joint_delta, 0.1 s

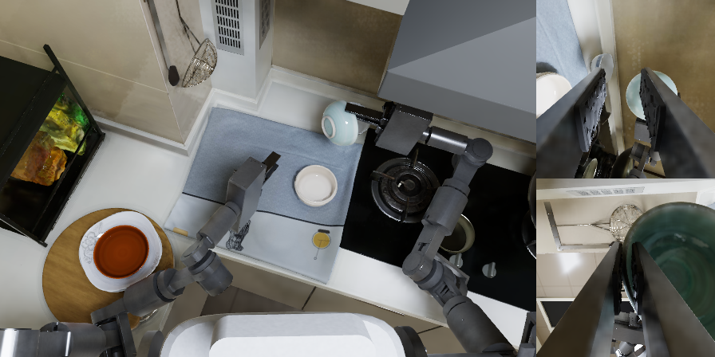R joints 134 -93 -51 -62 66 102 9, 606 -196 291, 34 94 4, -2 4 -100, 6. L joints -96 -96 162 -118 38 66 -128, 499 -11 232, 79 -53 -31, 28 -14 95, 25. Camera 12 32 1244, 40 -3 -92, -2 -100 2

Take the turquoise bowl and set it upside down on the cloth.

R500500500500500500500494 L458497472545399444517501
